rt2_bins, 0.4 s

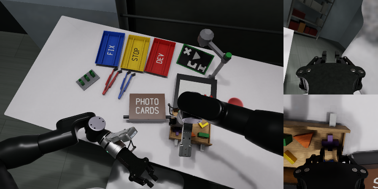R 361 -118 44, -1 -1 -100, -15 99 0, 26. L 131 -48 167, -44 -90 -1, -80 39 46, 20. Camera 151 -11 855, 36 9 -93, 24 -97 0

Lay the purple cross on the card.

0 127 127 112 128 128 128 162 128 128 128 128 128 128 180
